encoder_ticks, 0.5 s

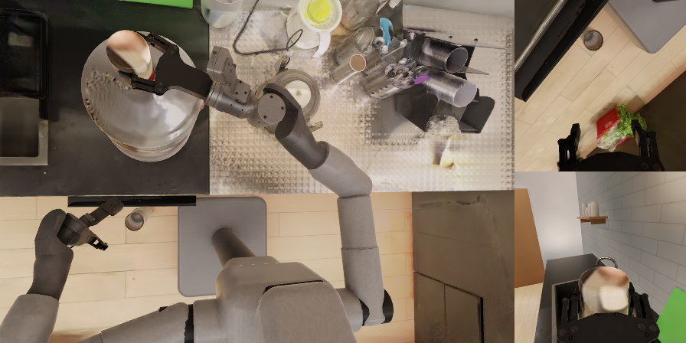R joints 83 -2 -58 -64 70 18 10, 527 286 561, 33 94 14, 94 -33 0, 61. L joints -28 110 68 -115 -40 44 -47, 141 479 35, -21 -2 -98, -68 -72 16, 72. Camera 314 204 1139, 2 -22 -97, -2 -97 22
2997,2020,1384,1322,2840,2249,2167,61,1735,3303,2821,741,1597,2544,1518,72

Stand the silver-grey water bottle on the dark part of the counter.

3008,2029,1345,1288,2885,2236,2130,21,1735,3303,2821,741,1597,2544,1518,72
